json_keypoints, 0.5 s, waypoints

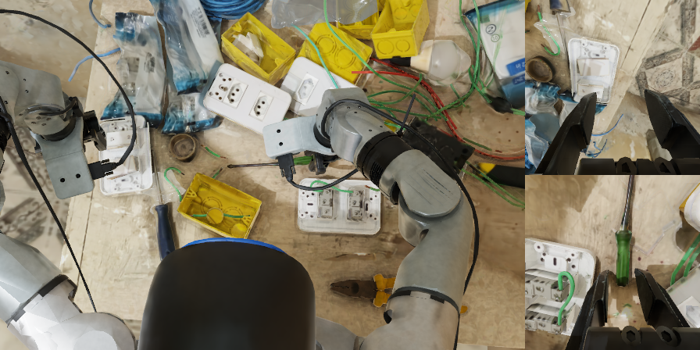R 321 -70 13, -5 16 -99, 98 22 -2, 27. L 280 260 93, -1 0 -100, -35 94 0, 50. Camera 17 -15 883, 30 2 -95, 7 -100 0
{"right": {"points": [327.5, -89.7, 131.0, 298.0, -75.3, 13.2, 344.3, -64.9, 12.4]}, "left": {"points": [280.9, 260.5, 213.1, 267.8, 293.2, 93.1, 292.2, 227.6, 93.0]}}

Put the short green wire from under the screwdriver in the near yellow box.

{"right": {"points": [329.1, -90.7, 144.2, 299.7, -74.7, 26.5, 347.0, -64.3, 26.0]}, "left": {"points": [280.9, 260.4, 213.1, 267.8, 292.9, 93.1, 292.3, 227.4, 93.1]}}
